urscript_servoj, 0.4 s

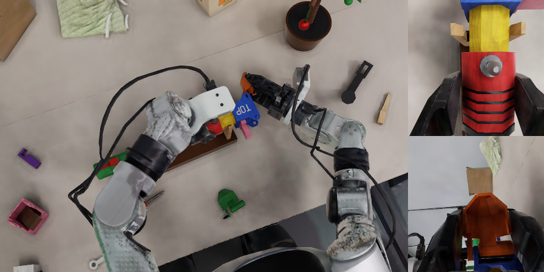R joints -28 -22 -22 42 90 63 13, 386 -141 92, 79 62 -4, -7 2 -100, 39. L joints -83 22 -71 31 -33 49 -55, 331 -34 86, 3 -40 -91, -100 -7 0, 41. Camera 66 65 940, 28 -10 -96, -33 -94 0
servoj([-0.4815, -0.3840, -0.3807, 0.7297, 1.5793, 1.0941, 0.2253]) # right
rq_move(128) # right
servoj([-1.4513, 0.3892, -1.2451, 0.5362, -0.5821, 0.8477, -0.9682]) # left
rq_move(123) # left

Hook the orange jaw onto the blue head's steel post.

servoj([-0.4571, -0.3783, -0.3939, 0.7009, 1.6036, 1.1126, 0.2054]) # right
rq_move(255) # right
rq_move(255) # left
